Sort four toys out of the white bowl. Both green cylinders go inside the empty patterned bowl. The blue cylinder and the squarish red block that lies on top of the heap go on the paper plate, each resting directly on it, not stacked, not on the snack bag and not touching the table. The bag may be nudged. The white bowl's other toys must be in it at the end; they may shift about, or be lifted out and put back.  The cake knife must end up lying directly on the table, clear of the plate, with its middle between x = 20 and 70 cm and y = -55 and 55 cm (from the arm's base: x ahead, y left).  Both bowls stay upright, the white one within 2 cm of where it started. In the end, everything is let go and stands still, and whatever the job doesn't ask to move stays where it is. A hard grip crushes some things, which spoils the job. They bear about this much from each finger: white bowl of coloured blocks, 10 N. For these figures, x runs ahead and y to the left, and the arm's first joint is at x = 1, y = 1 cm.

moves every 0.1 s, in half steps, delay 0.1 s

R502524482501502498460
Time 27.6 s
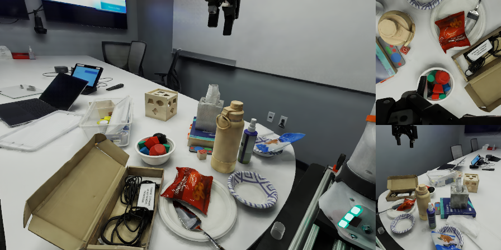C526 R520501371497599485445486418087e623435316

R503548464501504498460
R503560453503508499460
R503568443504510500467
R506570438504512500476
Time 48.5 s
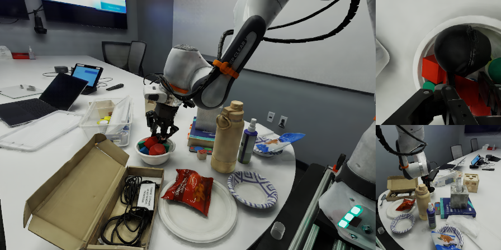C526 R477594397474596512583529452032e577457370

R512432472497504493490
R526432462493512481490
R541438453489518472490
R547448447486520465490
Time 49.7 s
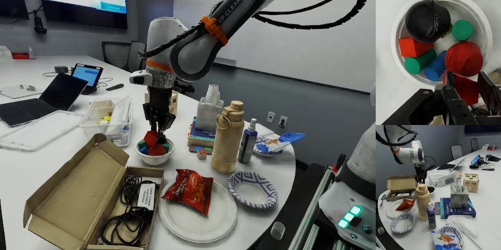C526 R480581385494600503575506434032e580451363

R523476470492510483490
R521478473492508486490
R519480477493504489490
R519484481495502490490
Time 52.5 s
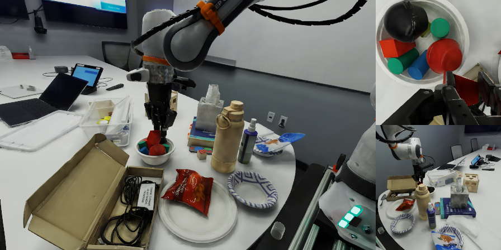C526 R483578380503600499572497431032e580449361

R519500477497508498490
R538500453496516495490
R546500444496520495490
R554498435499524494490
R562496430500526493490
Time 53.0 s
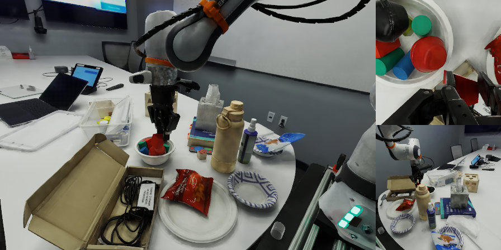C526 R487579374504600495568494427032e582448358

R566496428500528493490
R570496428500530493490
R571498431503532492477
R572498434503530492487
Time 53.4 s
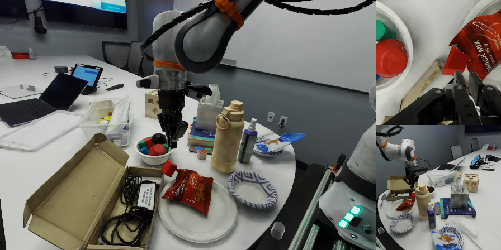C526 R496579363507599492558489419008e585443350

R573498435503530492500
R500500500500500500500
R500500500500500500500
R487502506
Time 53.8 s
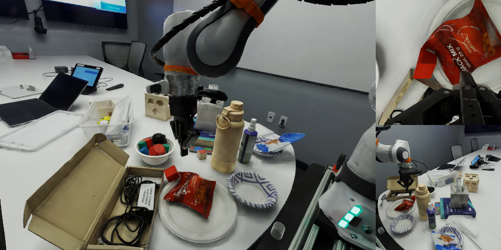C526 R504579356509599491551488415000e588440342

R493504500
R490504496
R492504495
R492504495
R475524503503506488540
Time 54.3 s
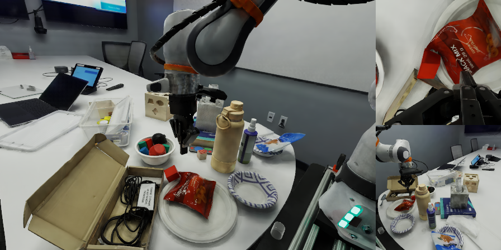C526 R504579356509599491550488414000e588440343

R460544511509514477540
R446560518514522466540
R438572520515526460533
R443580524516528458523
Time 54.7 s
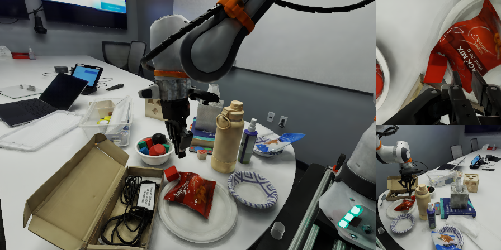C526 R500583358517598496545489411024e582444350

R452580524517526461515
R463570522516522467506
R477560519514518473500
R488546516514514478500
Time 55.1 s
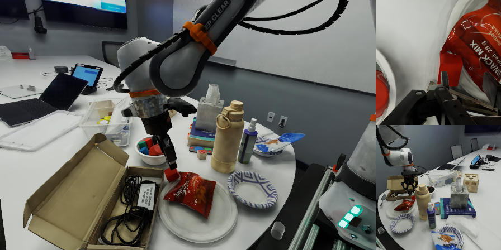C526 R495593359532595498533487406044e568456359

R497536517513510482500
R500528514514508485500
R502522513513506487500
R503520514513506487500
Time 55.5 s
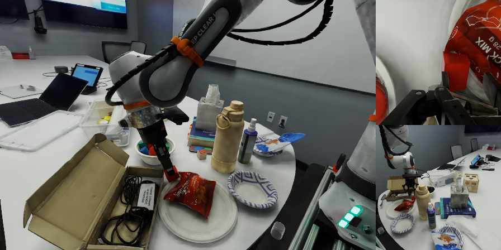C526 R495599359538593498528487405044e563462361

R503520514513504487500
R503520514513504487500
R502516513512504489500
R499512513512504491500
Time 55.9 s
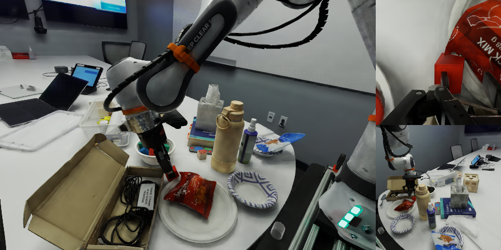C526 R495601359541591499526487404044e561464361

R499508513511502493500
R500506514510502492500
R503506514510502492500
R503506514510502492500
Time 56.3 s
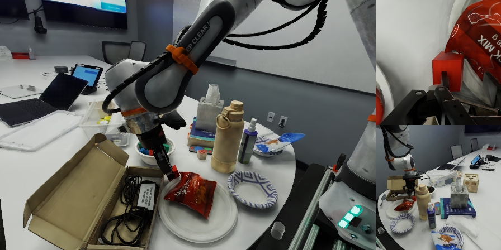C526 R495602359541591499525488404044e560464361

R501506510509500494500
R500506504505500496500
R499504502
hold
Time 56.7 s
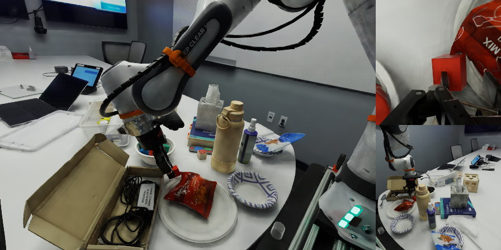C526 R495602361544590503524491403044e558466361

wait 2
R504502498
R502502497
R502502497
R502502497
R502502497
R502502497
R498486503498496518500
R492472509498494534500
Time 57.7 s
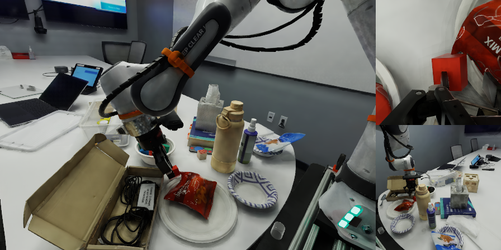C526 R495602361544590503524491403044e559465361

R498468515497492538500
R510460525501492533500
R515458528503492530500
R515460526503490525500
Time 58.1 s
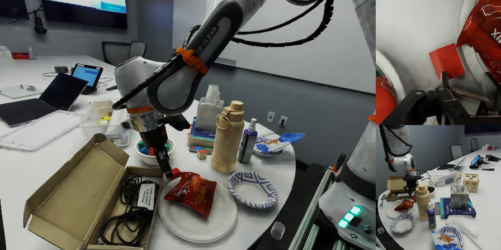C526 R493603362530595501526493404044e563461361

R514464523503490525500
R511466521502492523500
R508468517504492517500
R506470513503494511500
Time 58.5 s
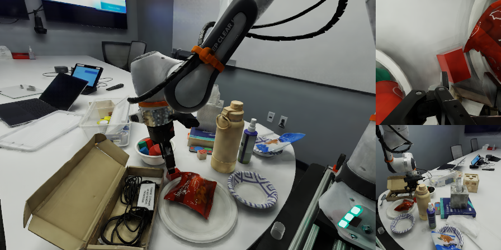C526 R494601365521598501528495404044e568457361

R502472508504494509500
R500474507502494508500
R500476507503494507500
R499476509503496507500
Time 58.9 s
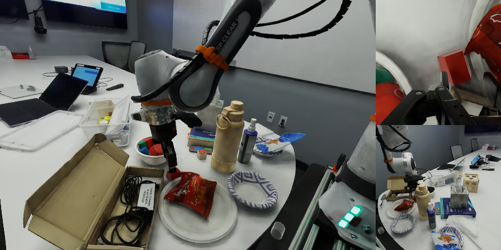C526 R495600365519598502529496404044e570455360

R501478510503496507500
R502484508
R502492504
hold
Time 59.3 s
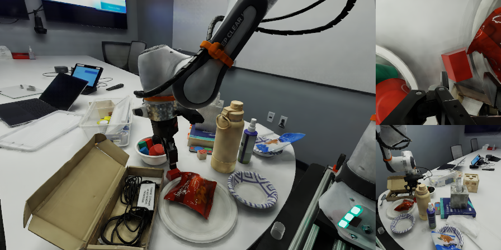C526 R495597366516599503531498405044e572453359

hold
R497504498
R497504498
R496504500
R496504500
R496504500
R496504500
R496504500
R496504500
R498506499499516502506
R498508499499532506506
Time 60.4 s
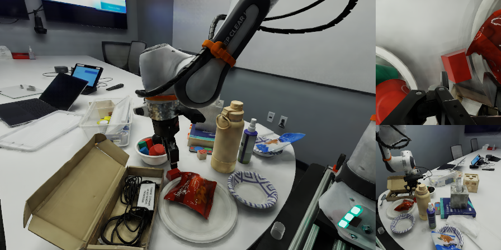C526 R495597366516599504531499405044e572453359

R503510499498548511500
R508512498497556512500
R514510497498558511500
R515508498498558511500
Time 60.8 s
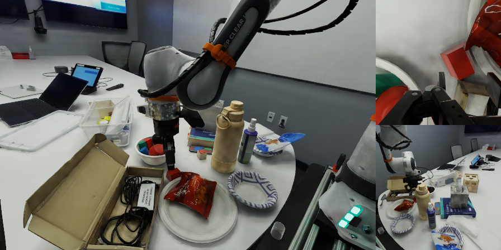C526 R494599366511599500512499401050e573453359

R515504498498560511500
R517502499498560511500
R519498500500560512500
R521496501501560510500
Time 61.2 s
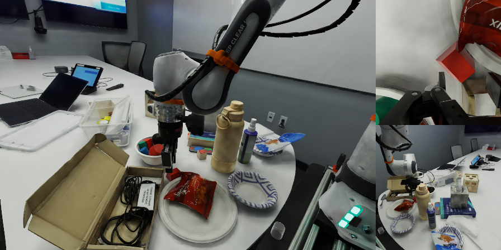C526 R494601366504600496485497401050e573453360

R522494499501560510500
R522494499501560510500
R520494498501560510500
R520494498502560508500
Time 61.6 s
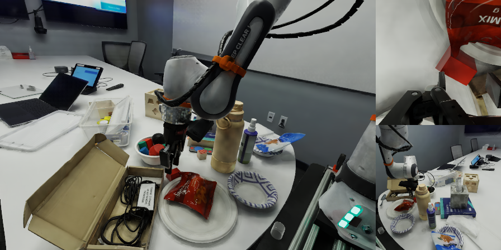C526 R495603366496600494458493409050e574452359

R517494499501560506500
R517496499501560503500
R514496500500560500500
R512498500499560497500
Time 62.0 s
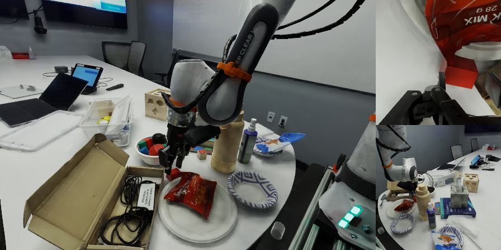C526 R496604365492600495435491425050e573452357

R512496500499544497500
R509492501501528498500
R509490501501516498500
R510488504501512498500
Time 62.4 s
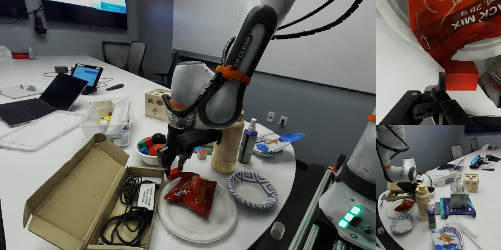C526 R496606365492600496422491438050e571452355

R510488504501510498500
R510488504503508499500
R509488501503506499500
R508490498
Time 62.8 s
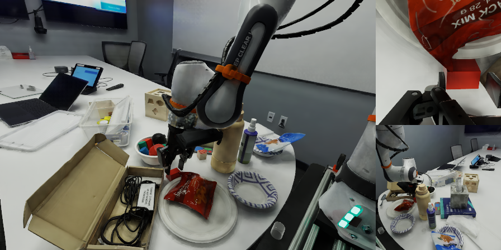C526 R497605366492600496420491440050e572451355

R505494496
R503498499
hold
R501504503
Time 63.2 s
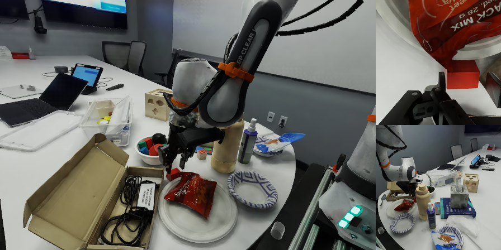C526 R497604365492600497419492441050e572450353

R499504502
R498504499
R498504499
R498504499
R498504499
R498504499
R498504499
R497514498
R496522500
R494526499
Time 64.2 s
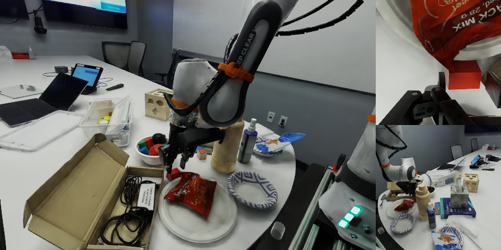C526 R498604365492600497419492441050e572450353

R492528502
R491526504
R487526506
R486526508
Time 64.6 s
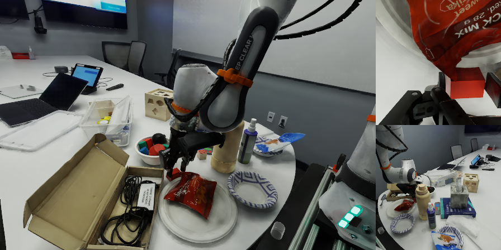C526 R498607365492600496419491442050e570452354

R486520508
R487516506
R487510506
R490506505
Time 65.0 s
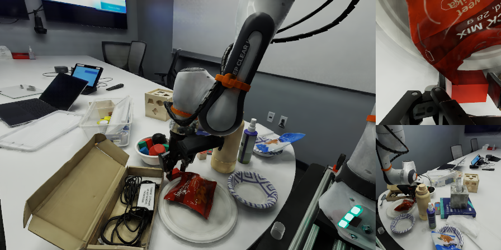C526 R498610365492600496420491441050e568453354

R490504505
R490504505
R491504504
R493504503
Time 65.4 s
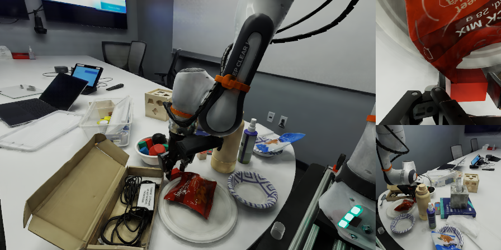C526 R497610365492600497420492441050e568454355

R496502502
hold
hold
hold
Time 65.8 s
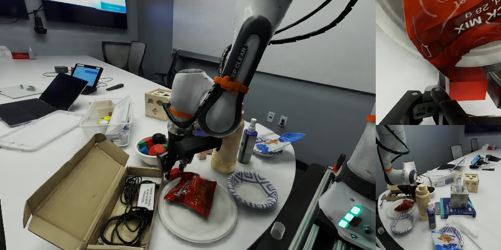C526 R497610365492600497420492441050e567455355

R500498500499500502460
R502498501499500502460
R502498501500500500460
R504500500498500499460
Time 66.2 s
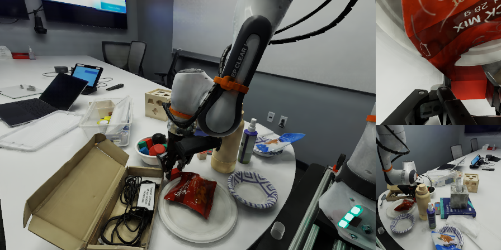C526 R496610365491600497420491441040e567454355

R506486506498500499460
R508470514498500499460
R509450520
R513432525
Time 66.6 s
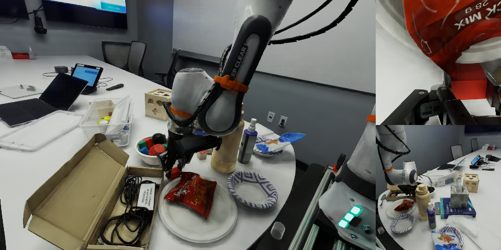C526 R496609367491599497419490442040e568454355

R517404511500488493490
R519382495501478487490
R528374466502468482490
R536374442502464478490
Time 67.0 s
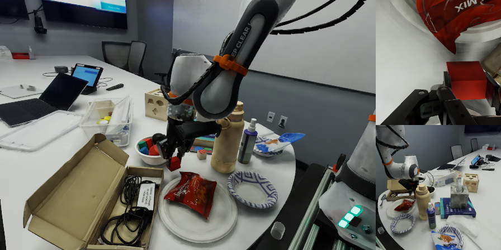C526 R495599369492600496422492438040e575449353

R542404436503468480490
R545434443501474484490
R549462455500480488490
R547480466497484489490
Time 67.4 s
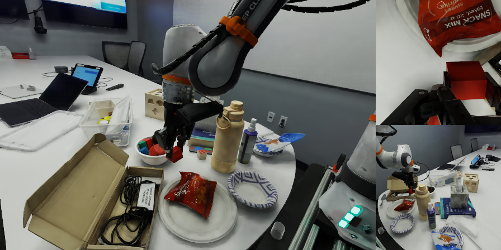C526 R497585361500600498431498428040e582442344

R542486470497488489490
R536484473499490490490
R531482472498490492490
R531480472498490492490
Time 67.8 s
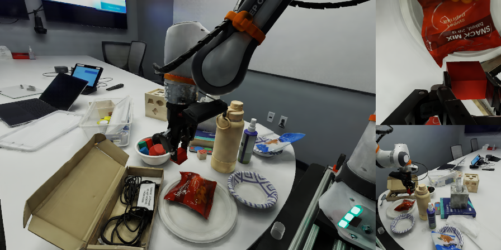C526 R500585358503600498435500424040e584441342

R531480472498490492490
R529482476500492493490
R526484481499494494490
R524486484499496494490
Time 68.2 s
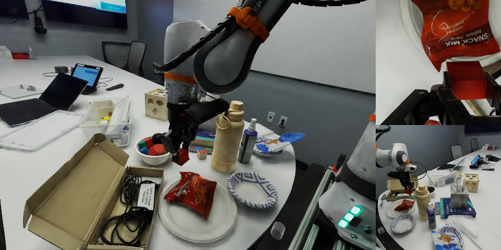C526 R501584356504600498437501422040e585440340

R523486486499496494490
R522488488499496494490
R520488487499496494490
R516488489
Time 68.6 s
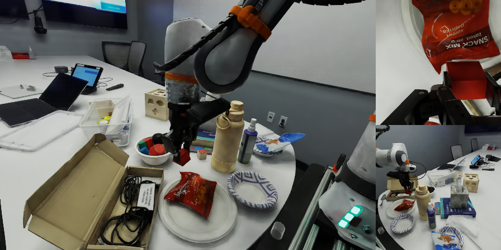C526 R502583356505600498437502422040e586440339

R511490493
R507494497
hold
hold
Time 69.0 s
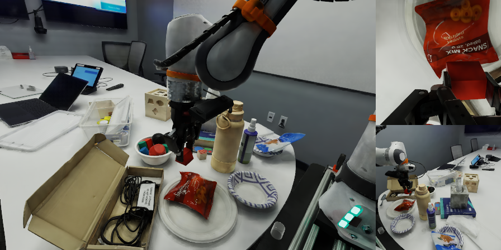C526 R504582354507600498438503421040e587439337

R497504501
R497504501
R497504501
R497504501
R497504501
R497504501
R497504501
R497504501
R519504481497494501490
R540504461496488500490
R551504452496484500490
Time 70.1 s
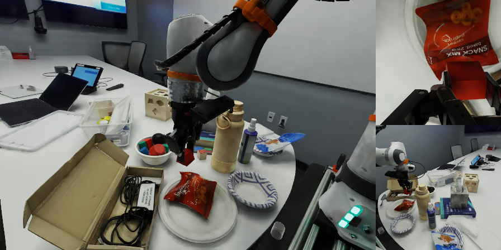C526 R506582353507600497439502420040e588439336

R564498446497482501490
R570492444501480503490
R574490445501478506490
R575500448501478506490
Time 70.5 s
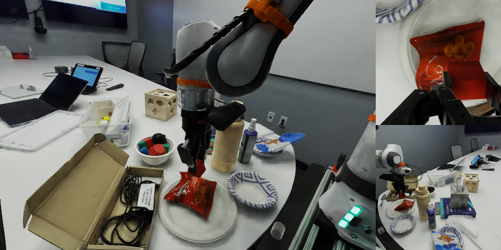C526 R516584342511599491448498415039e591437331

R575510450501476506490
R570518456503478507490
R553542472501478506490
R537562485501478506490
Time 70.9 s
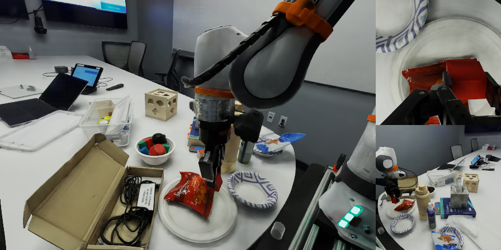C526 R525587335512599490457496410039e595436326

R524574496500480504490
R510564499498484503490
R504562500498490503490
R497556505498494503490
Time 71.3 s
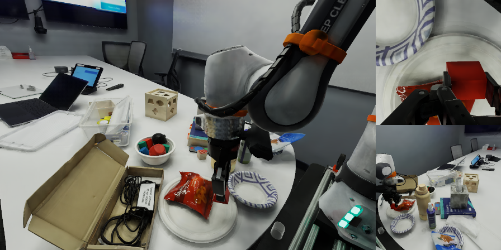C526 R530595333512599491466496406039e591437329

R497552505
R495548504
R494540501
R491534499
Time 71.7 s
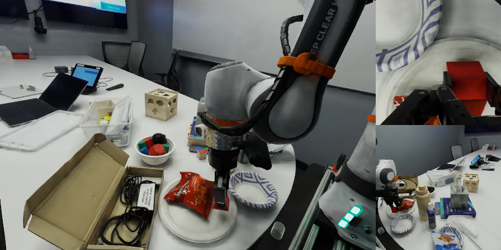C526 R532602333513599491469495405039e584440336

R488528497
R488524497501500503490
R488524497
R488522497
